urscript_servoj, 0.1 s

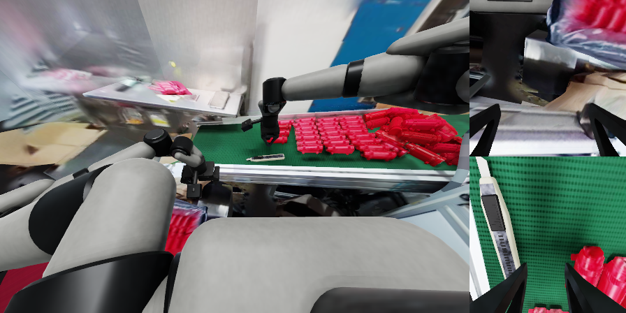R joints -89 26 -85 -90 20 59 -61, 507 -92 62, 3 -14 -99, 99 -9 5, 38. L joints -4 73 -7 -141 -24 -50 -91, 351 179 -23, 0 -3 -100, -3 100 -3, 89. Torso joints 440. Base. Camera 62 58 428, 69 0 -72, -1 -100 0
servoj([-1.5542, 0.4512, -1.4830, -1.5773, 0.3538, 1.0360, -1.0718]) # right
rq_move(148) # right
servoj([-0.0659, 1.2698, -0.1201, -2.4607, -0.4179, -0.8734, -1.5861]) # left
rq_move(2) # left
set_torso([0.440])
set_base([0.000, 0.000, 0.0000])

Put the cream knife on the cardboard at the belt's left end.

servoj([-1.5612, 0.4867, -1.5004, -1.7619, 0.4132, 1.1333, -0.9850]) # right
rq_move(145) # right
set_base([0.000, 0.000, -0.0005])
